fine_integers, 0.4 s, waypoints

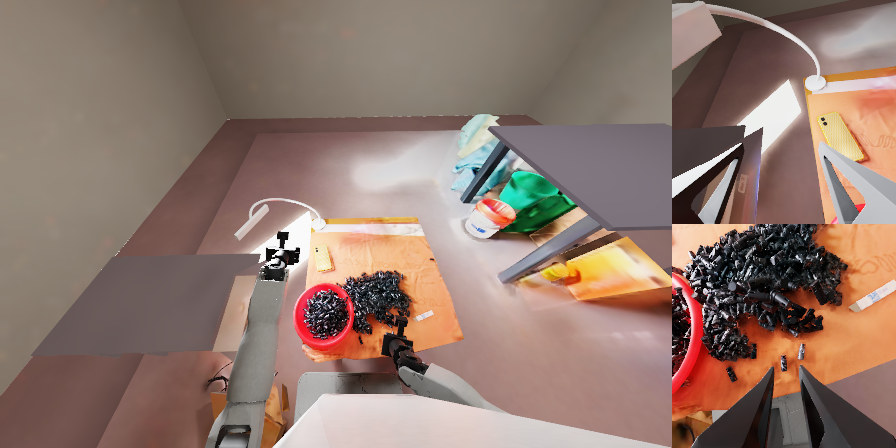R 289 -152 85, 50 -3 -86, -18 -98 -7, 29. L 607 289 224, 81 9 -58, 1 -99 -15, 89. Base. Camera 160 60 938, 64 1 -77, 0 -100 0
28876,-15166,8497,-29952,3099,-8150,2878,60662,28916,22427,-26768,936,-13586,8939,0,0,0

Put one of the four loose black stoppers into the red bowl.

28885,-16586,7123,-30035,4893,-8283,2882,60662,28914,22427,-26768,936,-13587,8929,-1,-3,-4
